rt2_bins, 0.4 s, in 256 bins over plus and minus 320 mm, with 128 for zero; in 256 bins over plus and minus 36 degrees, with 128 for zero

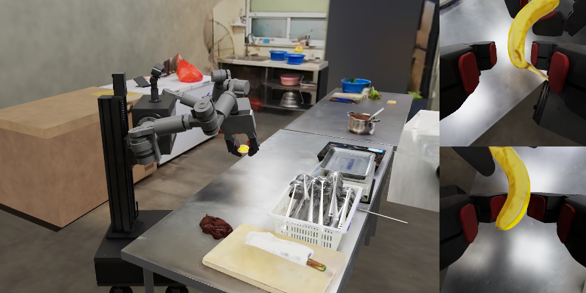R 551 -28 138, 22 35 -91, 96 -23 14, 3. L 553 57 156, 20 -58 -79, -94 -34 2, 74. Base. Camera 409 -1988 900, 0 94 -34, 100 0 0

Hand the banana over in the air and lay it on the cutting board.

0 128 128 128 128 128 128 255 126 133 136 127 127 128 80 128 128 128
